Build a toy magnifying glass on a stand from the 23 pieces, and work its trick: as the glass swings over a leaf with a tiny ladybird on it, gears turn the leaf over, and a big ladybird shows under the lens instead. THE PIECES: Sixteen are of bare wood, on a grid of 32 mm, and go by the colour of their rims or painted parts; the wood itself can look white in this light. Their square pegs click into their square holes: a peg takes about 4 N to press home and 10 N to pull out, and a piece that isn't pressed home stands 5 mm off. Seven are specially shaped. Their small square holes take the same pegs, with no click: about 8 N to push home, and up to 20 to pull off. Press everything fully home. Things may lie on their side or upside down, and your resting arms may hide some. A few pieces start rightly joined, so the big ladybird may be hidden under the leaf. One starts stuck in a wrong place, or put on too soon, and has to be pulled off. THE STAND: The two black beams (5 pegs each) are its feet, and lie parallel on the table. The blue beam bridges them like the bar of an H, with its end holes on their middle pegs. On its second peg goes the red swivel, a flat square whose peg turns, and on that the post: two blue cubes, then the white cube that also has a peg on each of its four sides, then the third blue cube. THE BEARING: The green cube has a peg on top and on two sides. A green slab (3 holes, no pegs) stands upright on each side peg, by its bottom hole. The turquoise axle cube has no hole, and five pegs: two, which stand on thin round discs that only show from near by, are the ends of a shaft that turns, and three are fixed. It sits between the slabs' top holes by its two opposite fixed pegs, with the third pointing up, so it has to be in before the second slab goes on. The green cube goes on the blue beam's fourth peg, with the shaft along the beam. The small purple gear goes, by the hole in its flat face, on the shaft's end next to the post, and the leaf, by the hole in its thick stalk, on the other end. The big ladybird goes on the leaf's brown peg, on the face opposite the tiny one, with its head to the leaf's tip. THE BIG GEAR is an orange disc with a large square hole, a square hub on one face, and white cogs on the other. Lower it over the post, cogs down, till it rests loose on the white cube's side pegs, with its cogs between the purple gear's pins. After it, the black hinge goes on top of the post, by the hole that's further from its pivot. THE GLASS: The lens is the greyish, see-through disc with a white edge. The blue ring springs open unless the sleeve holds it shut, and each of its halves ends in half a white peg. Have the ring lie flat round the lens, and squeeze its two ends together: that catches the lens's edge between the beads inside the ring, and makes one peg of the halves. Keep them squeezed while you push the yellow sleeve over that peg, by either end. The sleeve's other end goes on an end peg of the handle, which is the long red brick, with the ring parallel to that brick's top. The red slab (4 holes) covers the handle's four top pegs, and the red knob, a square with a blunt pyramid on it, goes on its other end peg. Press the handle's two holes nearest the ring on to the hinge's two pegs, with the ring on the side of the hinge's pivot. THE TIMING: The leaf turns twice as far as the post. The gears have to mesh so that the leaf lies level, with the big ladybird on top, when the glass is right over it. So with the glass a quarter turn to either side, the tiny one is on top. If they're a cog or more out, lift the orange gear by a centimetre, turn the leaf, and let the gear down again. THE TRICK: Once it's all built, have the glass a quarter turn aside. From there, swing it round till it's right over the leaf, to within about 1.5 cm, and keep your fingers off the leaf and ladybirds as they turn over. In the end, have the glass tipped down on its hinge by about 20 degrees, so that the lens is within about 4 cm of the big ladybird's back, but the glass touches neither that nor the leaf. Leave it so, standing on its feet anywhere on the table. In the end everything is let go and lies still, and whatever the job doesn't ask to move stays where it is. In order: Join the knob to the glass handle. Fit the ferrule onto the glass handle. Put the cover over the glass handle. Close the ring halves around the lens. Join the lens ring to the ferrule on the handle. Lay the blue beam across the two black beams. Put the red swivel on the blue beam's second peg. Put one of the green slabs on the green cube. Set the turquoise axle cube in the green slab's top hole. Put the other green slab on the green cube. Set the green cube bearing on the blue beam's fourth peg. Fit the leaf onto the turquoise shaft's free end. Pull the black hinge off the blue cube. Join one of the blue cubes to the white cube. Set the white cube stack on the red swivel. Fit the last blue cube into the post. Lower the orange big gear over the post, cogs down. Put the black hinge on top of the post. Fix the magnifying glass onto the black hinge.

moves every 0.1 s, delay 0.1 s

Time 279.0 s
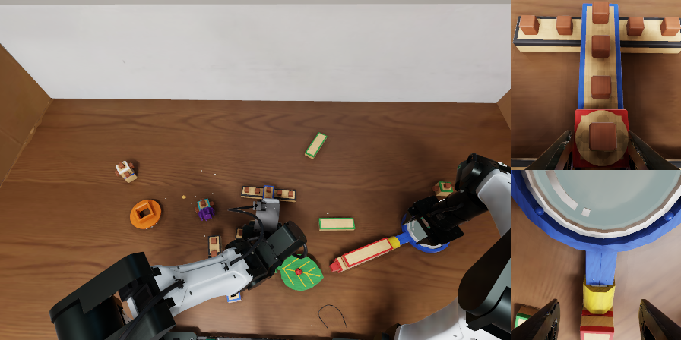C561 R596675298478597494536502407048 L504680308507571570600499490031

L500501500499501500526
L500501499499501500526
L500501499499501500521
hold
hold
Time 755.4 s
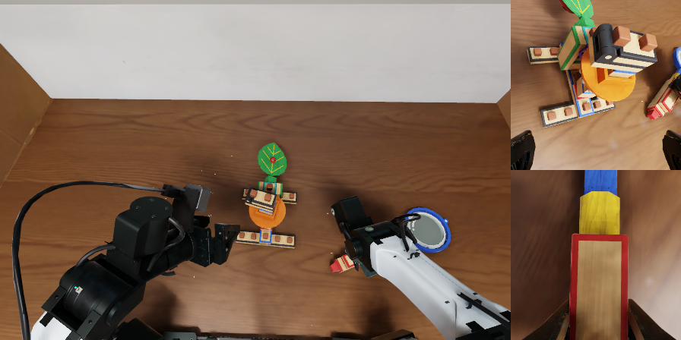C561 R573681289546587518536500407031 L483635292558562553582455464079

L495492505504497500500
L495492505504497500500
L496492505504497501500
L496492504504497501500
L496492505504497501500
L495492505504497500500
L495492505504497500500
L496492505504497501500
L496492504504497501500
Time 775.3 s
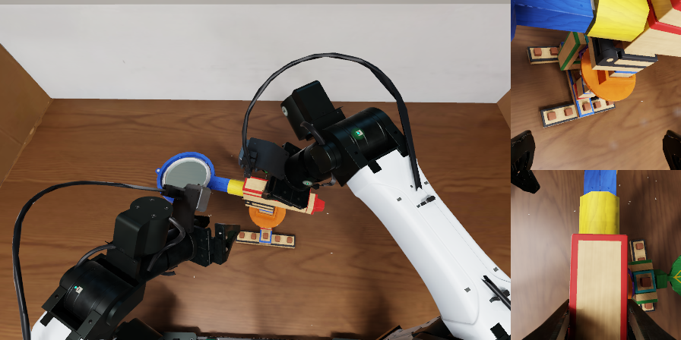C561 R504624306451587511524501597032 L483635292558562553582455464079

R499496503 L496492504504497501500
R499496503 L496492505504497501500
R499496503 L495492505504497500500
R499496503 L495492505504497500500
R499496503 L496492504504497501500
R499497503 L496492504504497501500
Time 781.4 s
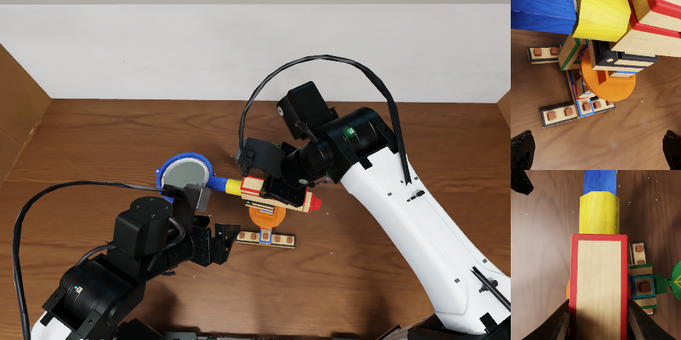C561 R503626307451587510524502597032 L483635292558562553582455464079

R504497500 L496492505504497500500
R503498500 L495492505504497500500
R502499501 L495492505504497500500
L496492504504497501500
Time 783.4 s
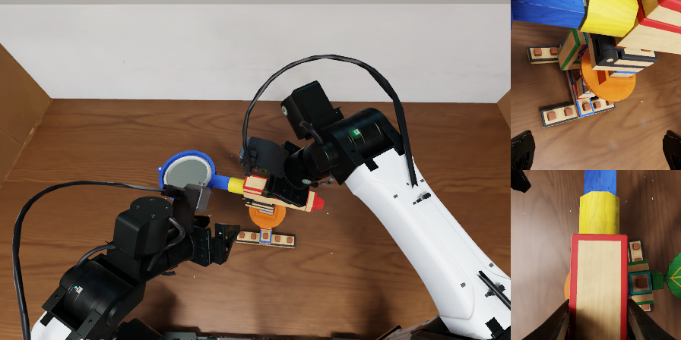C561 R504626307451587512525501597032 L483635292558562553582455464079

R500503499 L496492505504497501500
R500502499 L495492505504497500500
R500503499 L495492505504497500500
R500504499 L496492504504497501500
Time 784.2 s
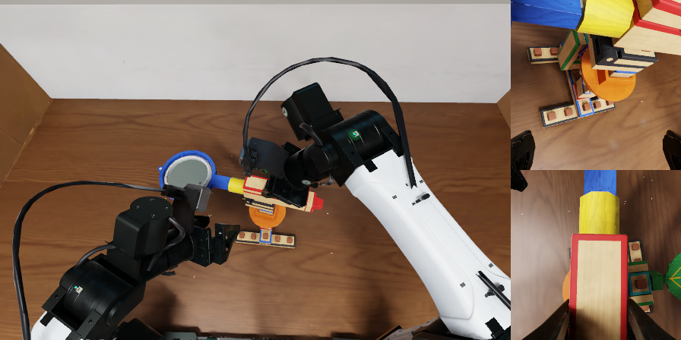C561 R504626308451586512525500597032 L483635292558562553582455464079

R500503499 L496492504504497501500
R500503499 L496492504504497501500
R500503498 L495492505504497501500
R500503499 L495492505504497500500
R500503499 L496492505504497500500
R500503498 L496492504504497501500
R500503499 L496492504504497501500
R500503498 L496492505504497500500
R500503499 L495492505504497500500
R500493499 L495492505504497500500
R498483499501500500490 L496492504504497501500
R495488502500500499490 L496492504504497501500
R491497507500500498490 L496492505504497501500
R491506505497500498490 L495492505504497500500
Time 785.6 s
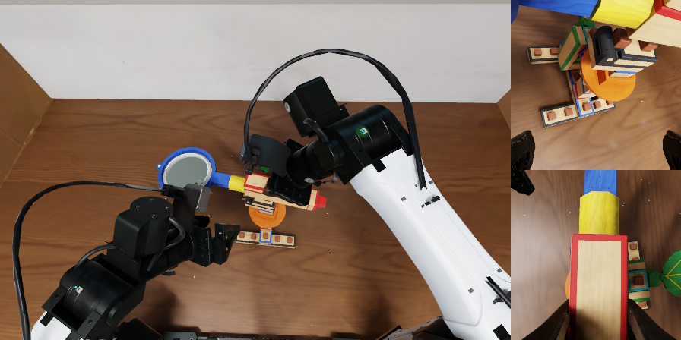C561 R505622307451586514525499597032 L483635292558562553582455464079

R493509504497500498490 L495492505504497500500
R497504499 L496492504504497500500
R499500496499499501490 L496492504504497501500
R500499496 L496492504504497501500
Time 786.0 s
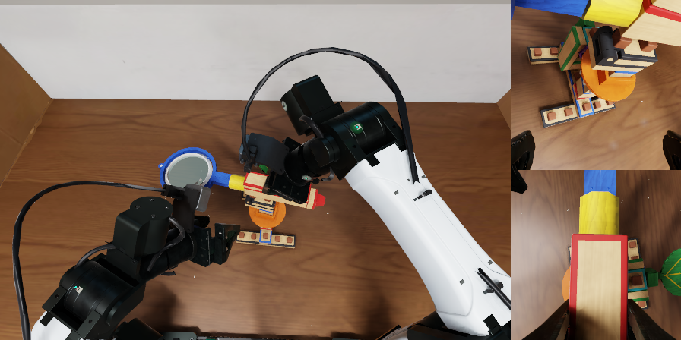C561 R504624308453587513526500597032 L483635292558562553582455464079

R499502495 L495492505504497501500
R499504495 L495492505504497500500
R499505496 L495492505504497500500
R498504496 L496492504504497501500
R498502496 L496492504504497501500
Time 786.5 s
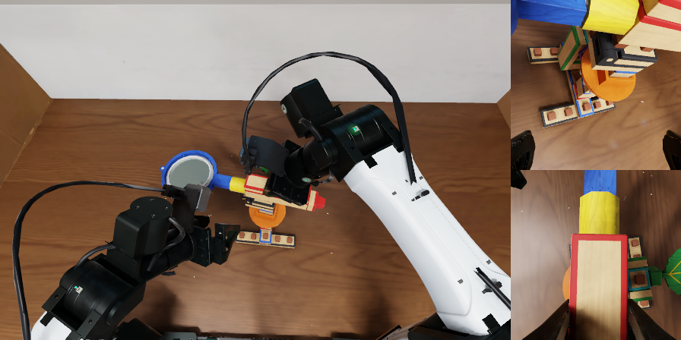C561 R505626308453588512526501597032 L483635292558562553582455464079

R498500496 L496492505505497501500
R498500496 L495492505504497500500
R498501497 L495492505504497500500
R498501497 L496492504504497501500
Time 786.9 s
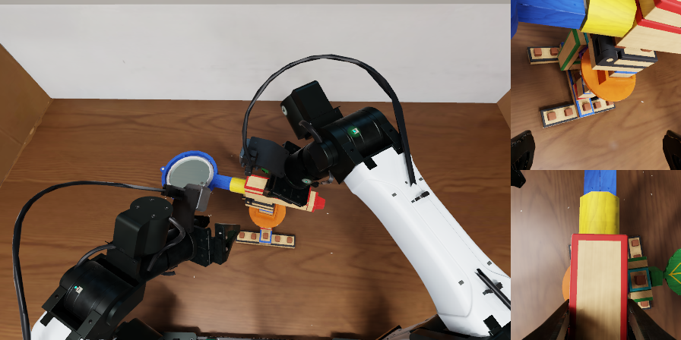C561 R505626308453587512526500597032 L483635292558562553582455464079

R498502497 L496492504504497501500
R498503497 L495492505504497501500
R498504497 L495492505504497500500
R499504497 L496492504504497500500
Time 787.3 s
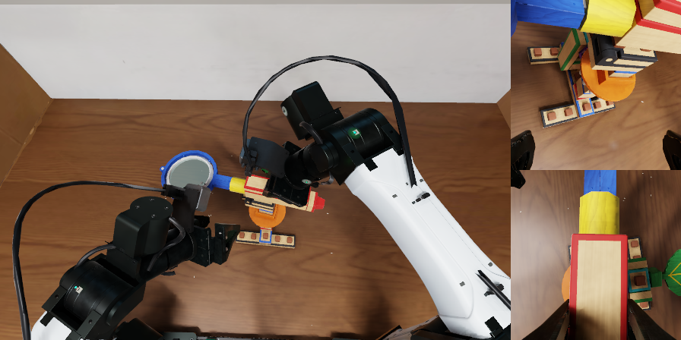C561 R505626308453587513526500597032 L483635292558562553582455464079

R499503496 L496492504504497501500
R499503497 L496492504504497501500
R499503497 L495492505504497500500
R499503497 L495492505504497500500
R498503497 L496492504504497501500
R498503497 L496492504504497501500
R499503497 L496492505504497501500
R499503497 L495492505504497500500
R498503497 L495492505504497500500
R498503497 L496492504504497501500
R499503497 L496492504504497501500
R498503497 L496492505504497501500
R497493497500499501490 L495492505504497500500
R495483498501499502490 L495492505504497500500
R492488499500499500490 L496492504504497501500
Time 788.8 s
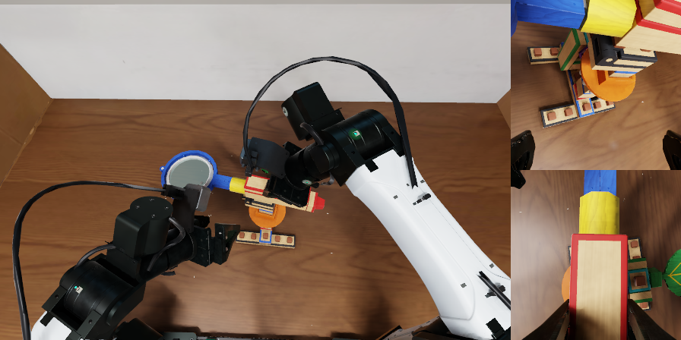C561 R505626307453587512526500597032 L483635292558562553582455464079

R487495502499500499490 L496492504504497501500
R488504503 L496492505504497501500
R490508502497500498490 L495492505504497500500
R493505502 L495492505504497500500
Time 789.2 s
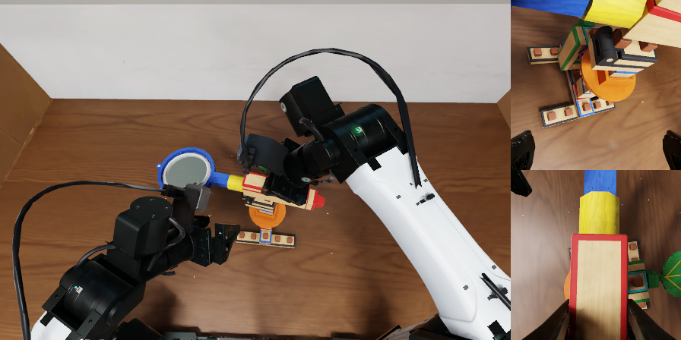C561 R504623307453587513526499597032 L483635292558562553582455464079

R497501499499499500490 L496492504504497501500
R499500496499499501490 L496492504504497501500
R500499496 L495492505504497501500
R499502495 L495492505504497500500
R499504495 L496492504504497500500
R499505496 L496492504504497501500
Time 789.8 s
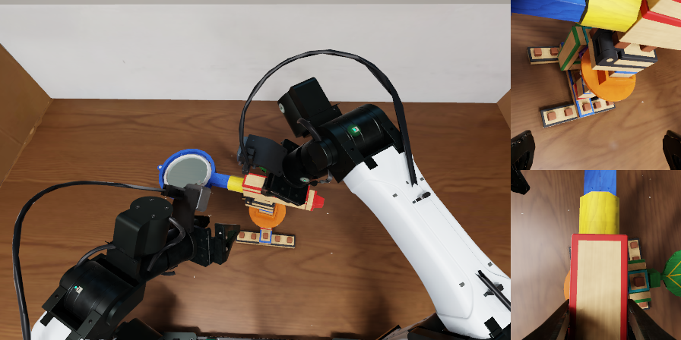C561 R504624307453588512526500597032 L483635292558562553582455464079

R498504497 L496492504504497501500
R498502496 L495492505504497500500
R498501496 L495492505504497500500
R498500496 L496492504504497501500
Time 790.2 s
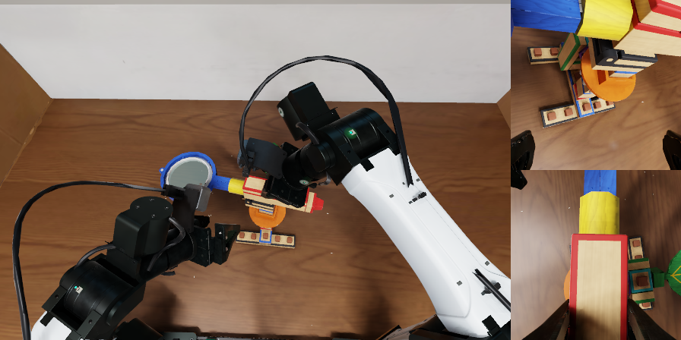C561 R504626307454588512526501597032 L483635292558562553582455464079

R498500497 L496492504504497501500
R498500497 L495492505504497501500
R498500497 L495492505504497500500
R498500496 L496492505504497500500
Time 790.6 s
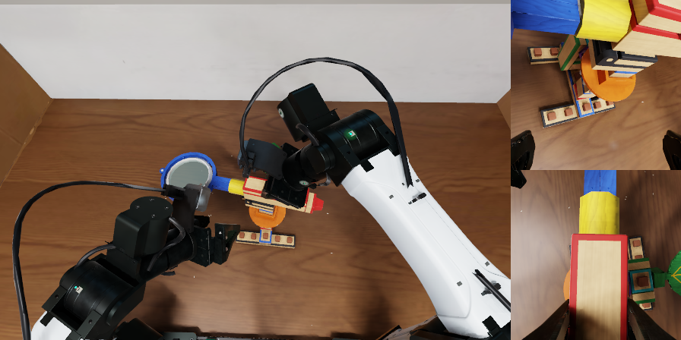C561 R504627307454588512526500597032 L483635292558562553582455464079

R498501496 L496492504504497501500
R498500497 L496492504504497501500
R498499497 L495492505504497501500
R498499497 L495492505504497500500
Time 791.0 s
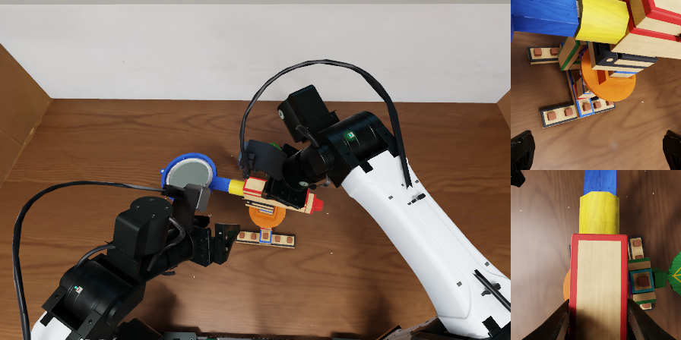C561 R504627307453588512526500597032 L483635292558562553582455464079

R498499497 L496492505504497500500
R498499497 L496492504504497501500
R498499497 L496492504504497501500
R498499497 L495492505504497500500
R498499497 L495492505504497500500
R498499497 L496492504504497501500
R498499497 L496492504504497501500
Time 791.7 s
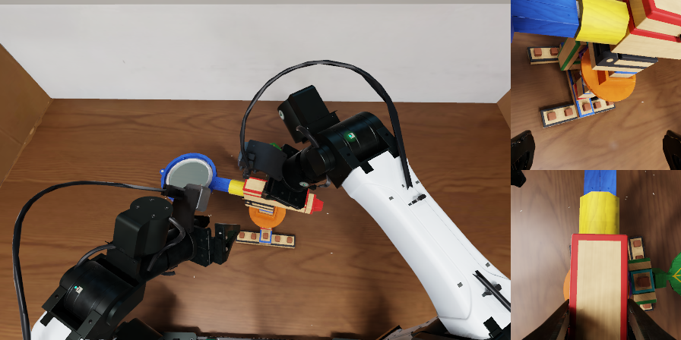C561 R504627307453588512526500597032 L483635292558562553582455464079

R499499498 L496492505504497501500
R499499498 L495492505504497500500
R499499498 L495492505504497500500
R499499498 L496492504504497501500
R499499498 L496492504504497501500
R499499498 L496492505504497501500
L495492505504497500500
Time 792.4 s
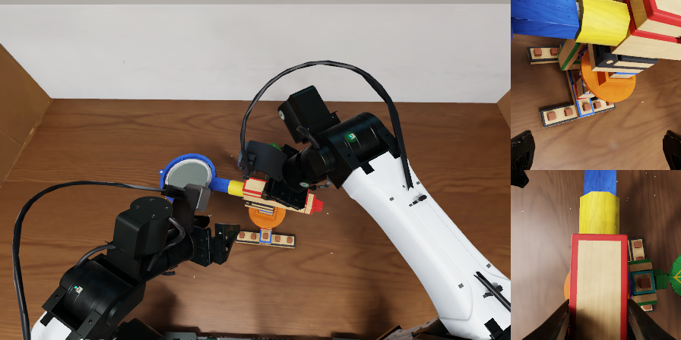C561 R504627307453587512525500597032 L483635292558562553582455464079

L495492505504497500500
L496492504504497501500
L496492504504497501500
L496492505504497501500
R500502500500500501490 L495492505504497500500
R501504500501500502490 L495492505504497500500
R508520496496500496490 L496492504504497501500
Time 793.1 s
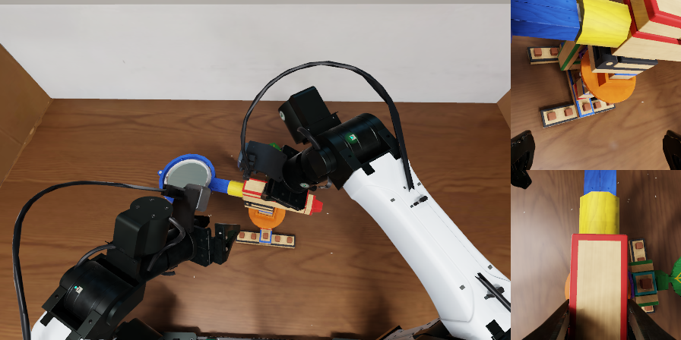C561 R503627306452587512525501597032 L483635292558562553582455464079

R515535492491501490490 L496492504504497501500
R521546488486502484490 L496492505504497501500
R527557486483503479490 L495492505504497500500
R533565484480504474490 L495492505504497500500
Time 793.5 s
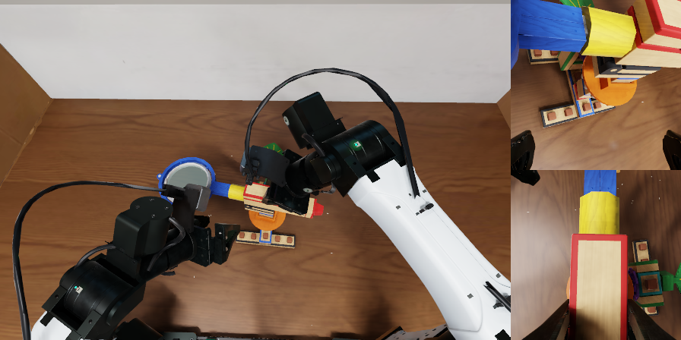C561 R504628305450586511523501597032 L483635292558562553582455464079

R538572480476505470490 L496492504504497501500
R537571481476505471490 L496492504504497501500
R535570482477506471490 L496492505504497501500
R522551492484505480490 L495492505504497500500
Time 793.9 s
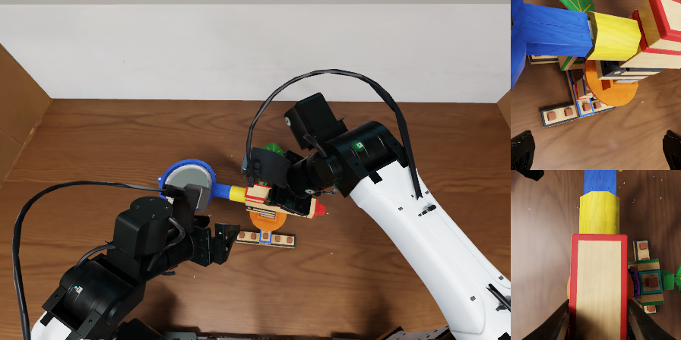C561 R505628304450586511521500598032 L483635292558562553582455464079

R510533503491505489490 L495492505504497500500
R501517508496504496490 L496492504504497501500
R493502512501503502490 L496492504504497501500
R495504511500503501490 L496492504504497501500
R497506508498503500490 L495492505504497500500
R499507506497503499490 L495492505504497500500
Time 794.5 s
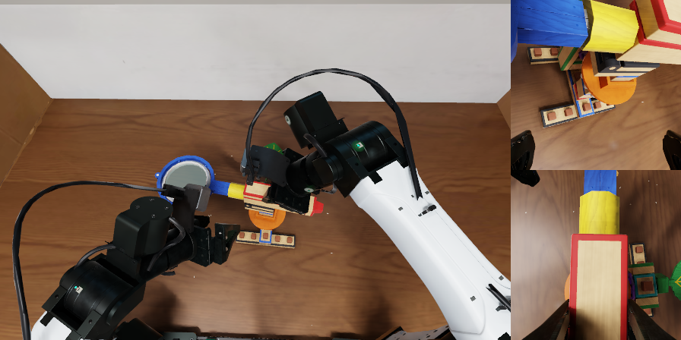C561 R504627305449585513522498598032 L483635292558562553582455464079

R499507506497503499490 L496492504504497501500
R499507505497503499490 L496492504504497501500
R499507505497503499490 L495492505504497501500
R499507506497503499490 L495492505504497500500
R499507506497503499490 L496492504504497500500
R499507505498503499490 L496492504504497501500
R499507505498503499490 L496492504504497501500
R499507505497503499490 L495492505504497500500
R499508505497503498490 L495492505504497500500
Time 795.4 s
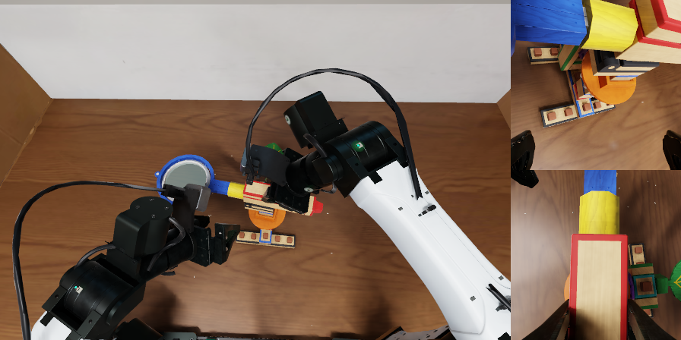C561 R504627305449585513522498598032 L483635292558562553582455464079

R499507505497502499490 L496492504504497501500
R499507505497502499490 L496492504504497501500
R499507505497502498490 L496492505504497501500
R500493501500501500490 L495492505504497500500
R501478498503500501490 L495492505504497500500
R499480501501500500490 L496492504504497501500
R497484506499499499490 L496492504504497501500
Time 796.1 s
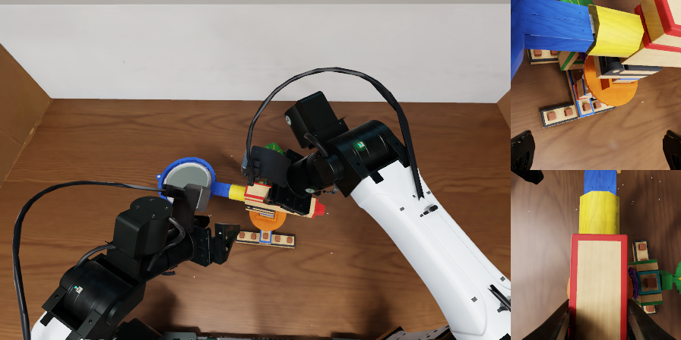C561 R505627304450586511522500598032 L483635292558562553582455464079

R496493509 L496492504504497501500
R495502511 L495492505504497500500
R496506510 L495492505504497500500
R497503509 L496492504504497501500
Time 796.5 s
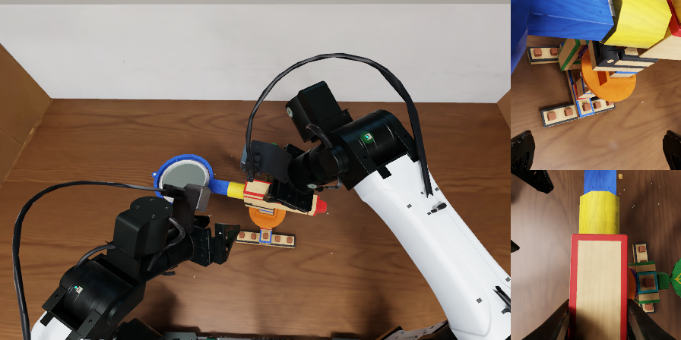C561 R504622303449586510521501598032 L483635292558562553582455464079

R497502509 L496492504504497501500
R497502509 L496492505504497501500
R497502509 L495492505504497500500
R497502509 L495492505504497500500
R497502509 L496492504504497501500
R498503507 L496492504504497501500
R499502505 L496492504504497501500
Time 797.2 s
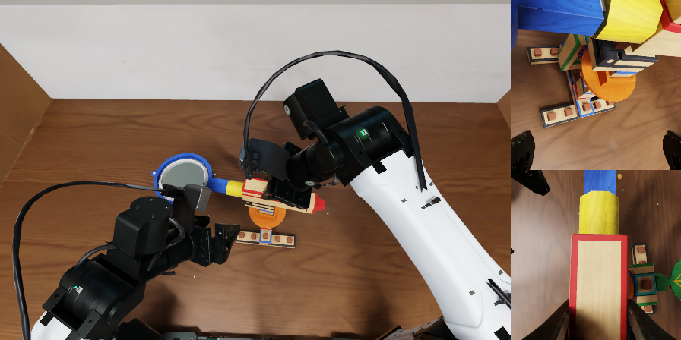C561 R504623305450586510521501598032 L483635292558562553582455464079

R500500503 L495492505504497500500
R501499503 L495492505504497500500
R501500502 L496492504504497501500
R501500502 L496492504504497501500
R501500502 L495492505504497501500
R501500502 L495492505504497501500
R501500502 L496492504504497500500
R501500502 L496492504504497500500
R501500502 L496492504504497501500
R501500502 L495492505504497501500
R501501502 L495492505504497501500
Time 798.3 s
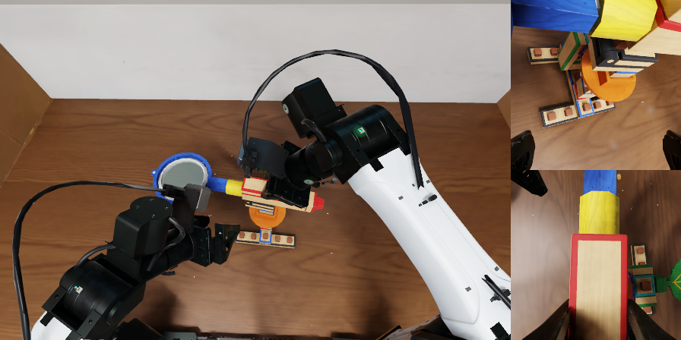C561 R503623305450586510521501598032 L483635292558562553582455464079

R501501501 L495492505504497500500
L496492504504497500500
L496492504504497501500
R502506505497503500490 L496492504504497501500
R503509509495505500490 L495492505504497500500
R504511510494506501490 L495492505504497500500
R503508508495505502490 L496492504504497501500
